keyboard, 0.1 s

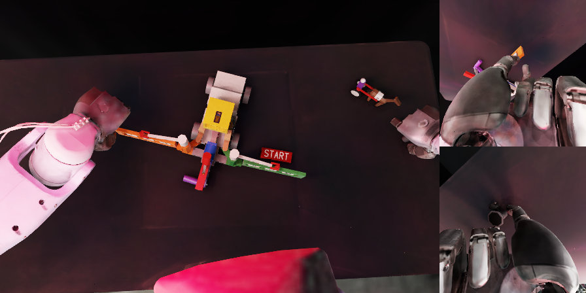R 469 931 218, 30 95 10, 32 0 -95, 31, tips -52 -69 199, -49 -109 200, -28 -75 101, -8 -76 93, 11 -84 84. L -230 811 214, -20 98 7, 23 -2 97, 16, tips -45 82 193, -44 106 191, -28 79 97, -7 80 91, 12 87 82. Camera 946, 0 98 20, 100 0 0

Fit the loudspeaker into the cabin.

R> x5 L> z2
